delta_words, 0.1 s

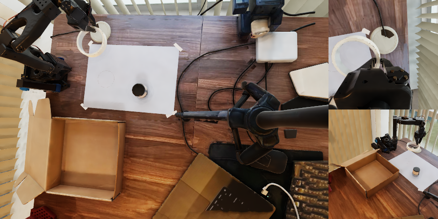R -291 538 283, 3 100 3, 26 -4 97, 7. Camera 609, -15 99 6, 99 15 0

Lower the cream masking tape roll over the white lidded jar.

R right 14 up 3 near 15 ccw 3 close 7
